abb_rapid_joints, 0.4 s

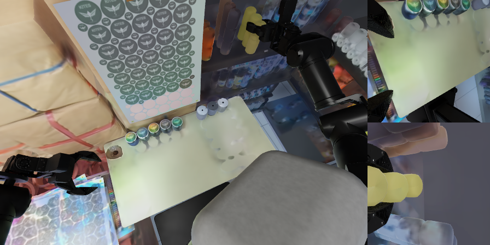R joints -47 -45 17 -64 -46 30 0, 743 -542 309, 93 -14 -33, -15 -99 1, 50. L joints -46 71 -56 -85 19 -14 -84, 385 320 163, -20 -54 -82, -94 35 0, 92. Camera 161 70 866, 39 -17 -91, -40 -92 0
T_ROB_R: MoveAbsJ [-47.2,-45.1,17.4,-63.9,-46.3,30.3,-0.5], vmax, fine, tool0;
T_ROB_R: g_MoveTo 50.4;
T_ROB_L: MoveAbsJ [-46.5,71.4,-56.2,-84.5,19.3,-14.1,-83.7], vmax, fine, tool0;
T_ROB_L: g_MoveTo 92.4;

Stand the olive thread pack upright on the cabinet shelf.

T_ROB_R: MoveAbsJ [-65.0,-33.5,22.2,-31.8,-33.1,18.9,10.6], vmax, fine, tool0;
T_ROB_R: g_MoveTo 8.8;
